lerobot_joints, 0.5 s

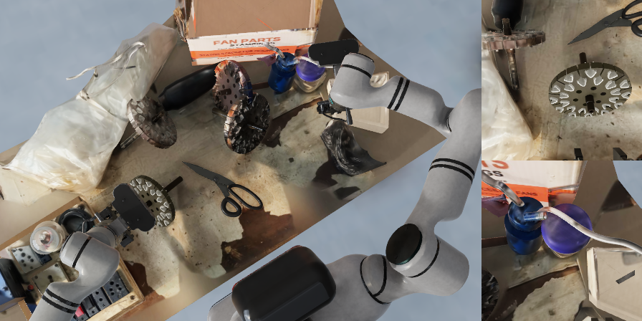R joints 37 63 -118 -91 -105 -89 238, 323 -351 122, 4 -9 -100, -41 -91 6, 11. L joints -52 -67 126 102 104 79 -156, 359 184 153, 21 -11 -97, -98 -9 -20, 40. Camera 136 24 1477, 15 -10 -98, -54 -84 0
{"right_j1.pos": 37.4, "right_j2.pos": 62.9, "right_j3.pos": -118.3, "right_j4.pos": -90.7, "right_j5.pos": -105.5, "right_j6.pos": -88.9, "right_j7.pos": 237.7, "right_grip.pos": 17, "left_j1.pos": -52.4, "left_j2.pos": -67.1, "left_j3.pos": 125.6, "left_j4.pos": 102.3, "left_j5.pos": 104.4, "left_j6.pos": 78.9, "left_j7.pos": -155.9, "left_grip.pos": 62}

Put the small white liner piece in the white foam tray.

{"right_j1.pos": 31.2, "right_j2.pos": 64.0, "right_j3.pos": -116.1, "right_j4.pos": -77.9, "right_j5.pos": -107.5, "right_j6.pos": -86.7, "right_j7.pos": 235.5, "right_grip.pos": 11, "left_j1.pos": -52.4, "left_j2.pos": -67.1, "left_j3.pos": 125.6, "left_j4.pos": 102.3, "left_j5.pos": 104.4, "left_j6.pos": 78.9, "left_j7.pos": -155.9, "left_grip.pos": 62}
